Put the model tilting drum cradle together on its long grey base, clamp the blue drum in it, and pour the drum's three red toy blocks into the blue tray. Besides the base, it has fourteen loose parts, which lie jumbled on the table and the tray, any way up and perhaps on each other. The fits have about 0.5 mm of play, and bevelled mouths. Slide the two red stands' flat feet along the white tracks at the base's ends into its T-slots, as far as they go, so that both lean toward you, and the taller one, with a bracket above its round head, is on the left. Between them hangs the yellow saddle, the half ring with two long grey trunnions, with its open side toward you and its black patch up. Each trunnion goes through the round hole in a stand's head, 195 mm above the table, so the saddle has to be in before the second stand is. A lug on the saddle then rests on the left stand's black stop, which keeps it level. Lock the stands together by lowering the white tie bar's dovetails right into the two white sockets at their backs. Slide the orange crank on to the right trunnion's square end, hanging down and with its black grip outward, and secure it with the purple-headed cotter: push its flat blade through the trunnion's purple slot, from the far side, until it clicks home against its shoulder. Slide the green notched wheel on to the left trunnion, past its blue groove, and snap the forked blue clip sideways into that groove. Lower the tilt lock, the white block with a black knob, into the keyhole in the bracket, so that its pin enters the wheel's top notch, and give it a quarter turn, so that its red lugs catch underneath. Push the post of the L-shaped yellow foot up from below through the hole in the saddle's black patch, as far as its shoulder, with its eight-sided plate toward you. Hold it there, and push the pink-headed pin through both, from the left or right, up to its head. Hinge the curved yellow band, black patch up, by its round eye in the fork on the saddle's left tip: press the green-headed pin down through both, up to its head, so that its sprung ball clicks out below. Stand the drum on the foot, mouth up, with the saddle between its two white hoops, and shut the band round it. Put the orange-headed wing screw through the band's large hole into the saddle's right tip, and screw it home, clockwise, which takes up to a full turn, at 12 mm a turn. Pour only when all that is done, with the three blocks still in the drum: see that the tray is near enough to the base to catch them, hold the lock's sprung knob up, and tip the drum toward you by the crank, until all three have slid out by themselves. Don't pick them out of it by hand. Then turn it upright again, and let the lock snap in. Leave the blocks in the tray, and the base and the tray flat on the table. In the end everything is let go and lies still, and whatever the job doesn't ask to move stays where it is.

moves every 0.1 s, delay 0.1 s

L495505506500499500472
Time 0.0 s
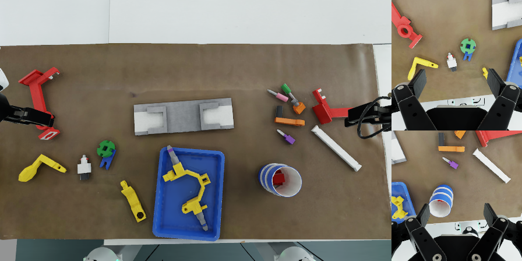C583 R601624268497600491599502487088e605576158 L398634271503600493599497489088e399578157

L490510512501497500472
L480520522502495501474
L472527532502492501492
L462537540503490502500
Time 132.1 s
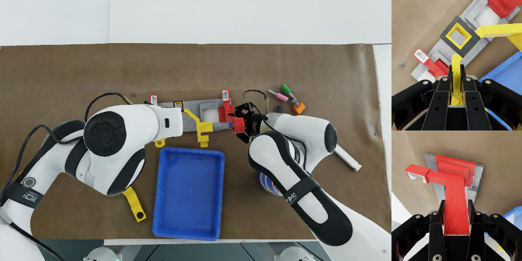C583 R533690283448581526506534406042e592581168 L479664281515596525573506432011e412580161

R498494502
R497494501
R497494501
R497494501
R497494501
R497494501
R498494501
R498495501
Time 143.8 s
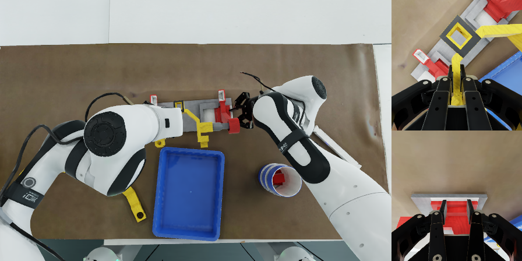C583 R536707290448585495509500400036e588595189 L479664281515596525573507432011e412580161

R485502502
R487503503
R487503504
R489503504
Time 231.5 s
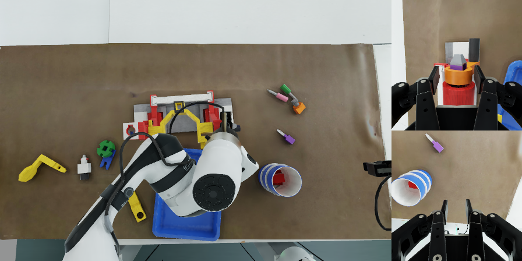C583 R616637244500600500600500510033e617575125 L527664274520587544507544410054e428587165

L500485493
L500480491
L499476489
L499475488
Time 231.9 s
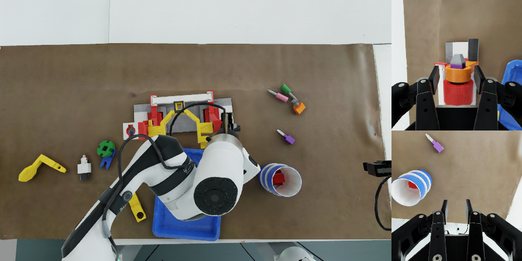C583 R616637244500600500600500510033e617575125 L527661273520587544506544410054e428586164

L495471485499498500500
L492469483499497500500
L480471482498493499500
L470475481496488498500
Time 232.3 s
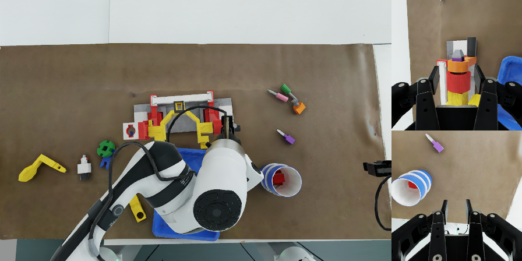C583 R616637244500600500600500510033e617575125 L525653269518588544506544410054e425584161

L451483480494482498500
L435490478493478498500
L420493477492473498500
L411494475492471497500
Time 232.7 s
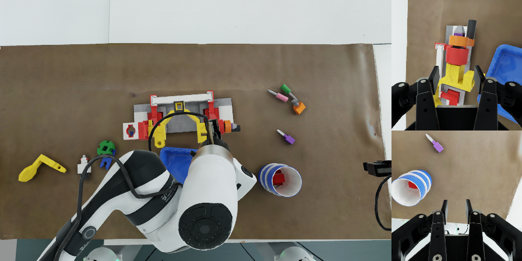C583 R616637244500600500600500510033e617575125 L513647265511590542521539410054e419580155

L408494473492470496500
L409494472492470496500
R492503504497499504500 L416495472493472496500
R483506507494498507500 L424496474494474496500
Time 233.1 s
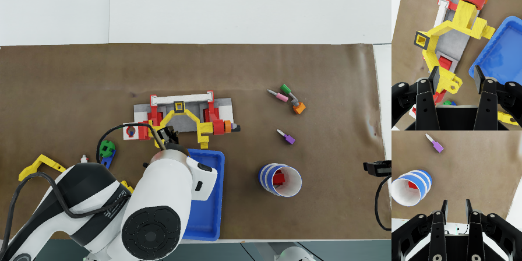C583 R616637244500600500600500510033e617575126 L486645259500593536546532417054e408576145

R466512513489496515500 L431497476494475495500
R454517518484494521500 L433497477494476495500
R441522526480492528500 L430497477494475495500
R432525532477491533500 L426496477494473495500
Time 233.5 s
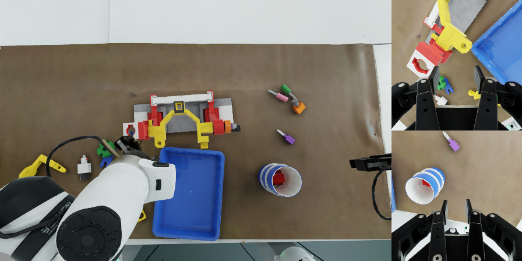C583 R606641246485598491598516514033e615574134 L465643253494596529565526429054e399575136

R426526536478492538500 L420495475494471494500
R424526539479492540500 L417494474494470493500
R425525538482494542500 L415493473494470493500
R427523536485496544500 L415493472494470493500
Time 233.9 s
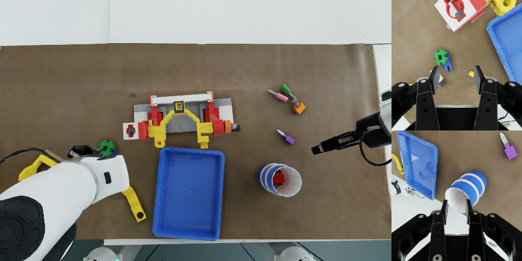C583 R584649255449580469581557513033e608577159 L440642248490598519583518448054e392576127

R431520534489499545500 L416493473494470492500
R434517532492502546500 L418494473494470492500
R438513528494505543500 L425495476495472492500
R441509524496506541500 L431495478496474493500
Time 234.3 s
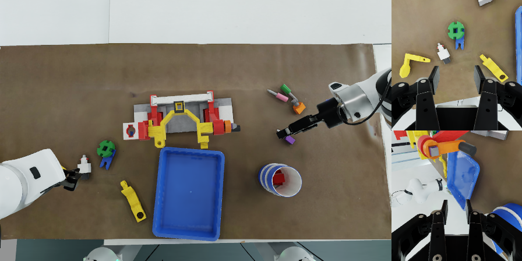C583 R562659267418544463546589505033e602587182 L413639241492599509596510473054e387578119

R445505518497507535500 L442496481497477494500
R448502513498507531500 L450496483497479494500
R454498505499505523500 L461497486498483495500
R458493499499504516500 L468496488498485496500
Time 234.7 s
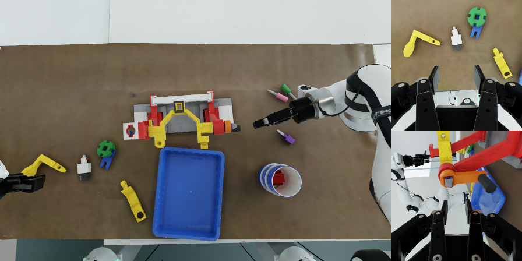C583 R546664275405512470513599501033e600596193 L393639235496600503600505493054e385579114

R465489495499502510500 L476495491499487497500
R470488494499501506500 L480494493499489497500
R475489494499501503500 L486494496500491497500
R478492494 L489494497500492497500
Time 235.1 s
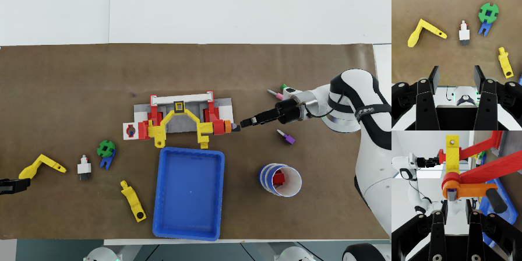C583 R538664275404502472502600501033e599599195 L385639232498600500600502503054e385579113

R481493494 L492494498500493498500
R482493493 L493495498500494498500
R485493493 L496495499500495499500
R487493493 L498495499501495499500
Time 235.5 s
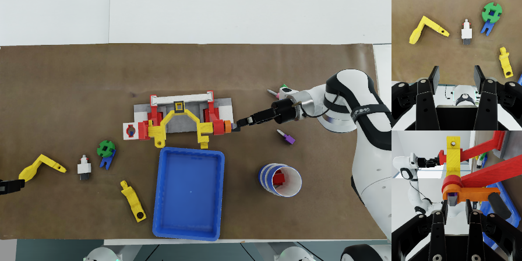C583 R535664275404502472501600501033e598599195 L382638232499600499600501506054e385579113

R488493493 L499495500501496499500
R489492493 L499495500501496499500
R490493493 L499495500501496499500
R494493494 L499496500501496499500
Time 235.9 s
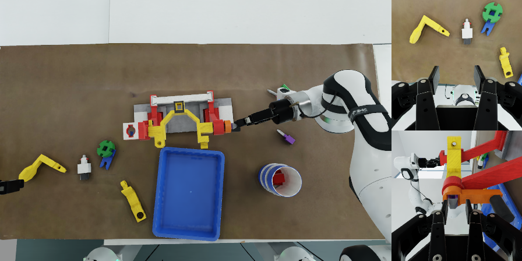C583 R533664275404501472500600501033e597599195 L381638231499600499600501506054e385579112

R499494496 L500496500501497499500
R502495498 L500497500
R503497500
R502499501
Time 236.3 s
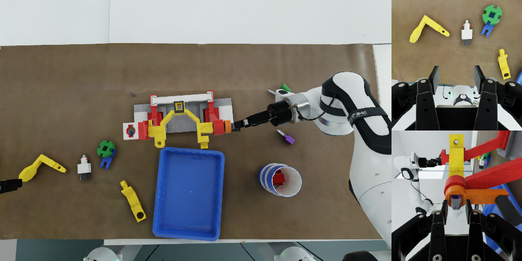C583 R532662273404501473500600501033e597597193 L381637232500600500600500509054e385579112

hold
R499502501
R496502501
R493502501
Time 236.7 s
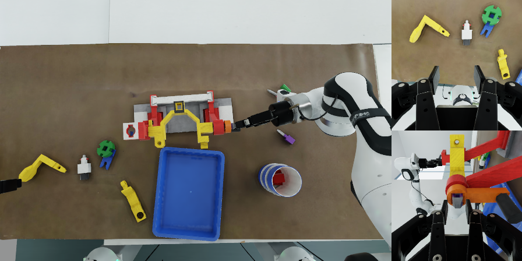C583 R532662273404501473501600500033e597596193 L381637232500600500600500510054e385579112

R493502501
R492501501
R492501501
R493501501
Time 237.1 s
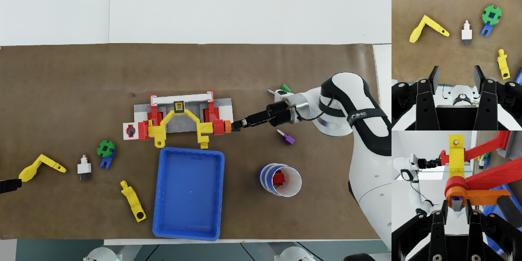C583 R530662273404501473501600500033e596596193 L381637232500600500600500510054e385579112

R492501501
R492501500
R493501500
R492501500
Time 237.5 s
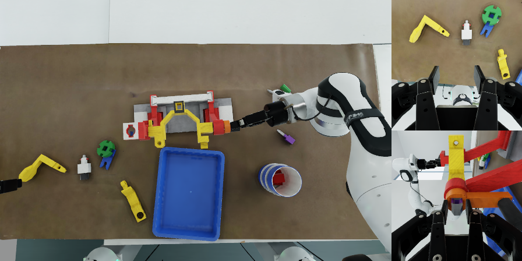C583 R528662273404501473501600500033e596596193 L381637232500600500600500509054e385579112

R490500500
R491500501
R489501500
R486501500
R485501500
R485501500
R485501500
R485501500
R485501500
R485501500
R485501500
R485501500
R485501500
R491501500 L500500500500500500534
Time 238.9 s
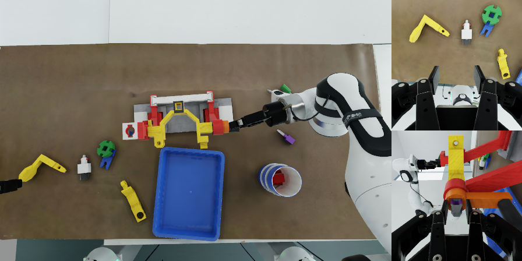C583 R527662273404501473501600500033e595596193 L381637231500600500600500510054e385579112

R497501501 L500500500500500500534
R502501501 L500500500500500500532
R508501501 L500500500500500500518
R514501501 L500500500500500500505
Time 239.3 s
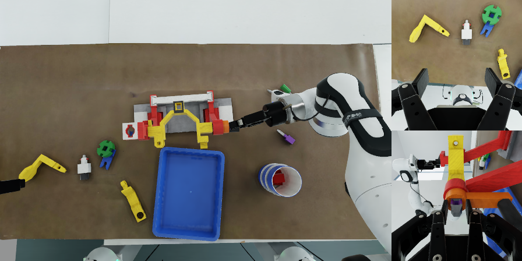C583 R527662273404501473501600500033e595596193 L381637231500600500600500510085e385579112

R520500502
R526500501
R532499499
R542497494501497496500
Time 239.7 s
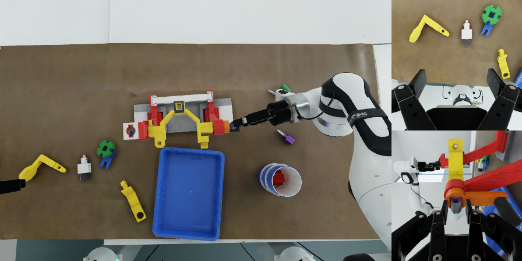C583 R531662275403501476501600500033e597596193 L381637231500600500600500510087e385579112

R550496489501497492500
R561490480503498480500 L505508504499495501500
R569481471505499471500 L509516509498490501500
R574473464507500461500 L518530517497481502500
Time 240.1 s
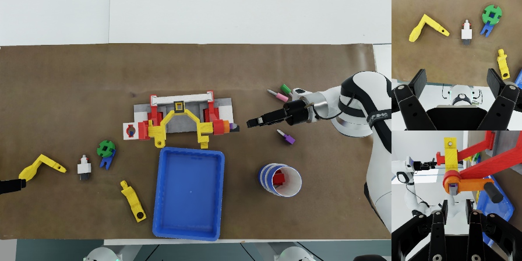C583 R545663274404512476512599501033e600593189 L382638231500600499599500512087e386579113

R576467459508502456500 L524542527496475504500
R574466457509503454500 L530556537493467505500
R573469456509503453500 L535566544491462506500
R572474458509503454500 L537572549490458507500
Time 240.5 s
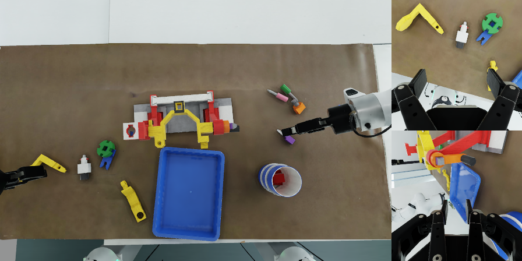C583 R569653266418554481554584506033e606580168 L390648235498600496593503538087e389578119

R573477461509503454500 L537575552490457507500
R569480465509502457500 L536572551491458507500
R565481469508502459500 L534566551491460506500
R558483474507502463500 L530558547492464506500
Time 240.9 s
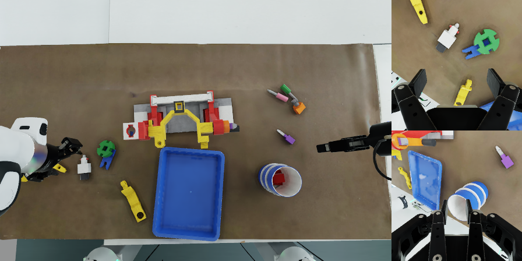C583 R591645254450586489585551509033e613574144 L402670246497599485567513573087e396575139

R554485478507502466500 L527551544493468505500
R548488483506501471500 L521545537495475504500
R544490486505501475500 L517540530496480504500
R539491489504501479500 L512534522498487503500
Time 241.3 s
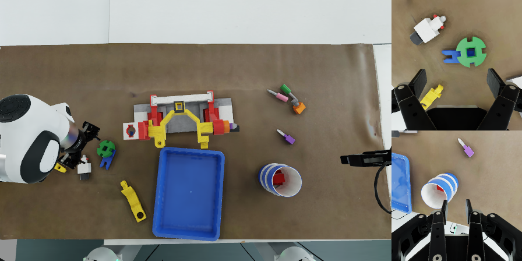C583 R604640248478597496597523510033e615574131 L410686254498597477540521589087e402578157

R535492491503501482500 L509529516499491502500
R530493494503501485500 L506523512500495501500
R526494495503501487500 L505519510500497501500
R523494496502501488500 L504515508
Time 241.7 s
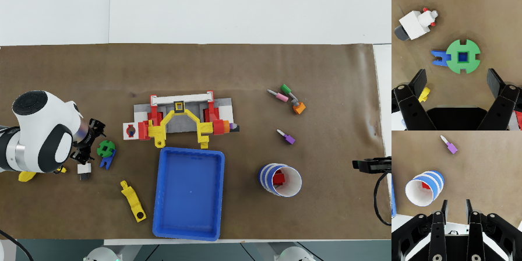C583 R610639245490599498599510510033e615574127 L412693257499597476531524592087e404580163

R521495497502501489500 L504514507
R519495498502500491500 L504512507
R517495499502500492500 L504511507
R517495499501500493500 L504510507
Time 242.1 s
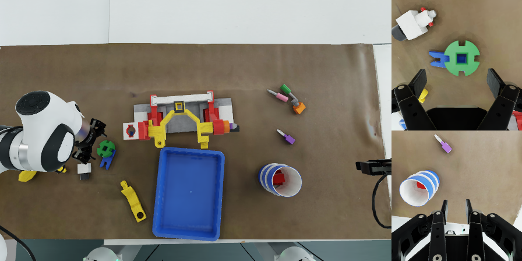C583 R612638244494600499599506509033e615574126 L412694257499597475531524592087e404581164

R516496499501500493500 L504509507
R516496499501500493500 L504509507
R512496499501500495500 L503508506
R507497500501500497500 L502505505
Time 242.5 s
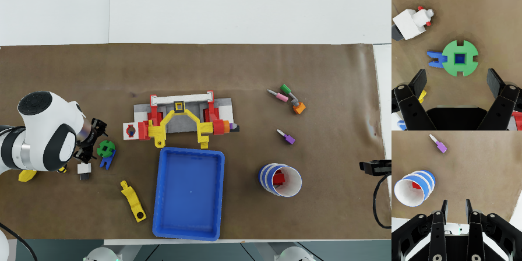C583 R614638244498600499600502509033e615575125 L413696258499597476530523592087e404581165

R504498500 L500502504
L499499504
L498497503
L499497502
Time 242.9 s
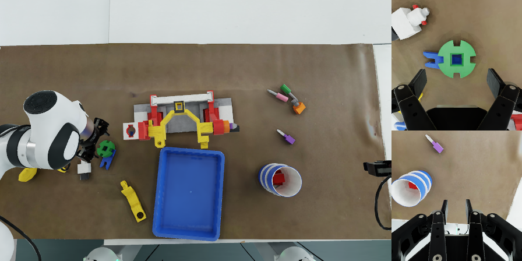C583 R616637244500600500600500509033e614575124 L413697259498597476530524592087e405581166

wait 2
L500500498
L500500498
L500500498
L500500498
hold
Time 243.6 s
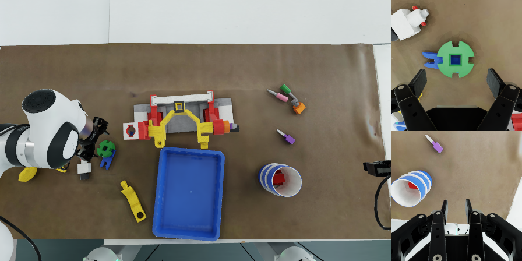C583 R616637244500600500600500509033e614575124 L413697259498597476530523593087e405582166

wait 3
L500503499
L499507498499500501500
L499508498
L499511497
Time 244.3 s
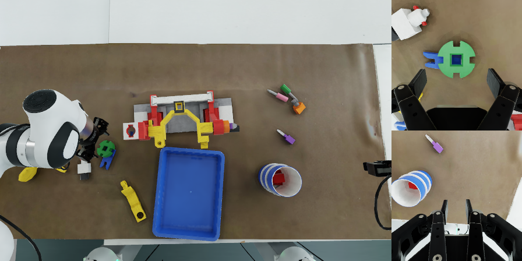C583 R616637244500600500600500509033e614575124 L413698259498597475530524592087e405582167

L499512497500501502500
L499510498
L499511498
L498512498
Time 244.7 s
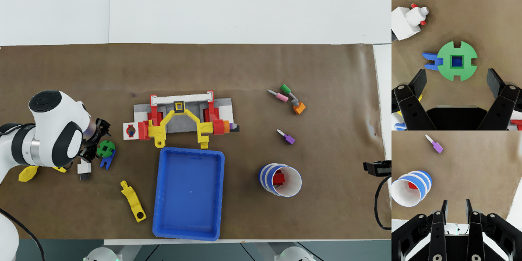C583 R616637244500600500600500509033e614575124 L413700258498596473530526592087e406582168

L497511499
L497512498
L497513497
L497512497
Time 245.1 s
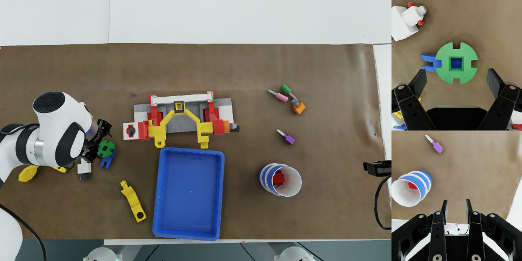C583 R616637244500600500600500509033e614575124 L413703257497596473530527592087e406583169

L497513497
L497514497
L498511497
L498511497
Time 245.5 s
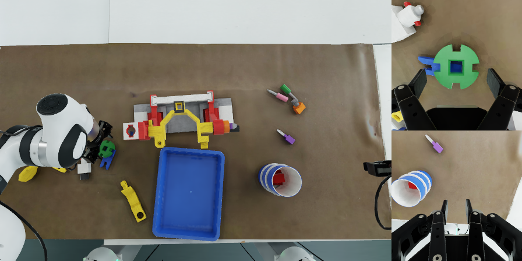C583 R616637244500600500600500509033e614575124 L413705257497596473530527592087e406583170

L498510498
L498509498
L498508498
L498507499
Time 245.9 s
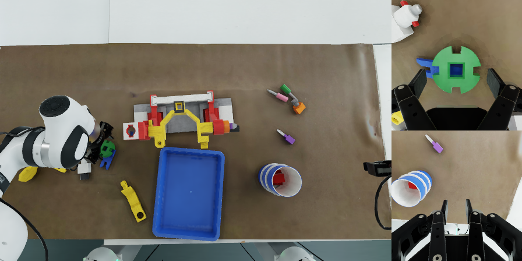C583 R616637244500600500600500509033e614575124 L413707256497596473530527592087e406583170

L498505499
L499504499
L499504499
L499504499
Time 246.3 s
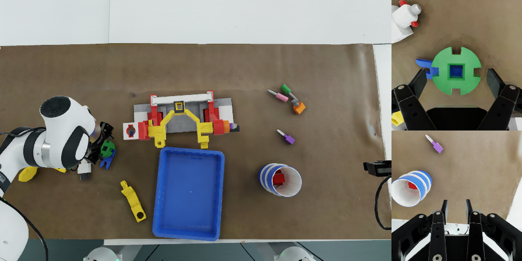C583 R616637244500600500600500509033e614575124 L413708256497596473530527592087e406583170

L498503499
L498501498
L498499499
L499497499
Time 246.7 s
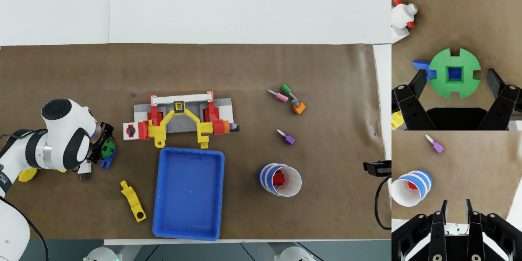C583 R616637244500600500600500509033e614575124 L413710256497597474530525592087e406583170

L499496499
L499496499
L499497499
L499498498
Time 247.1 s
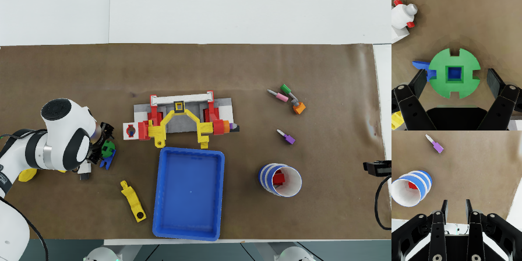C583 R616637244500600500600500509033e614575124 L413709256497597475530525592087e406583170

L499499498
hold
hold
hold
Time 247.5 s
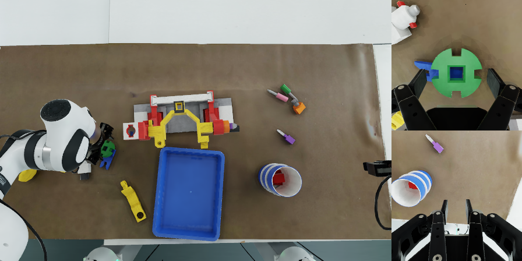C583 R616637244500600500600500509033e614575124 L413709256496597475530525592087e406583169

hold
L500500500500500500460
L500500500500500500460
L500500500500500500460
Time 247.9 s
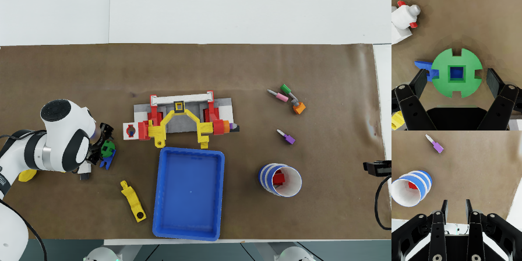C583 R616637244500600500600500509033e614575124 L413709256496597475530525592077e406583169

L500500500500500500460
L500500500500500500460
L500500500500500500460
L500500501500500500460
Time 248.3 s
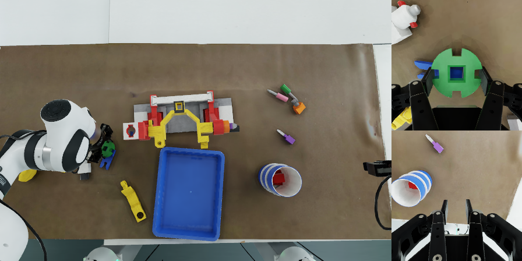C583 R616637244500600500600500509033e614575124 L413709256496597475530525592067e406583169

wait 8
L500494501
L500488500
L500479500
L500471499
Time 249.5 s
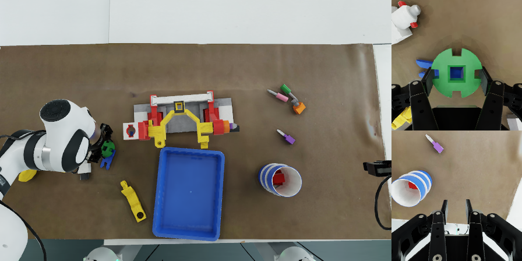C583 R616637244500600500600500509033e614575124 L413708256496597476530524592067e406583169

L500458495498499499490
L500449493498499498490
L505449494496496492490
L510452496494494485490
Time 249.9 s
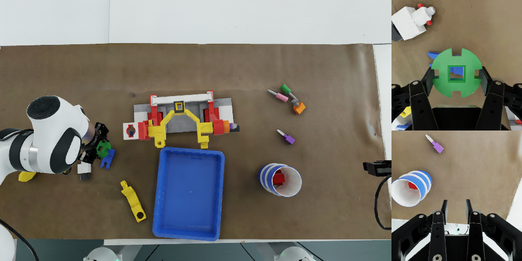C583 R616637244500600500600500509033e614575125 L412697255497597475530525592067e404581164

L519459501491490475490
L523466508490488467490
L526469515491486460490
L528470521493485455490
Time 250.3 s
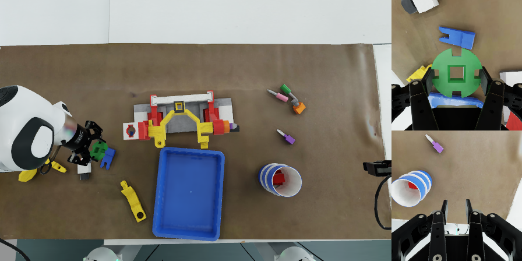C583 R616637244500600500600500509033e614575125 L418684253523592469523525594067e402580162

L530471525497484453490
L530471526501484453490
L529472525505484455490
L527471523508483458490
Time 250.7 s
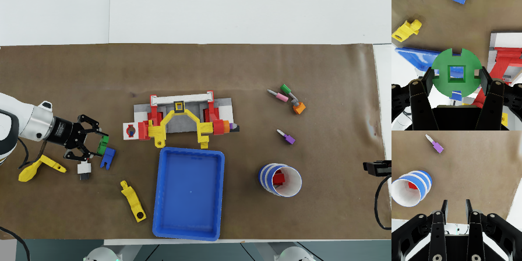C583 R616637244500600500600500509033e614575125 L426674259567570475515520597067e398581166

L524474518510484463490
L522476514511484467490
L522478511511486473490
L523479509510488477490
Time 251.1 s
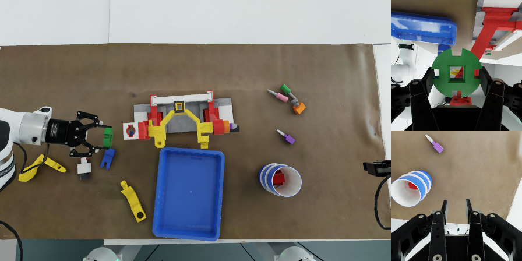C583 R616637244500600500600500509033e614575125 L433668264590543493503509600067e396582167

L523481507509491483490
L523483505508493488490
L521486504507495492490
L518489505506496495490
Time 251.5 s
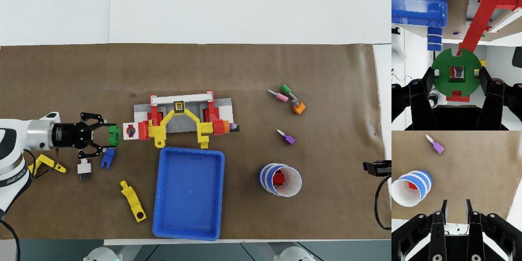C583 R616637244500600500600500509033e614575125 L439665265596529502496505600067e397581166

L514491506505496496490
L510492506505497497490
L507493506505497497490
L505493506505497497490
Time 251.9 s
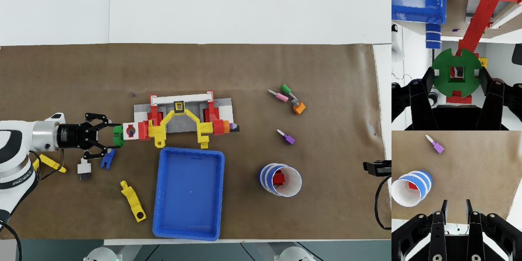C583 R616637244500600500600500509033e614575125 L443665265596528503496504600067e397581165

L504493506505497497490
L503493506505497498490
L503493506505497498490
L503493506505497498490
L503494504504497498490
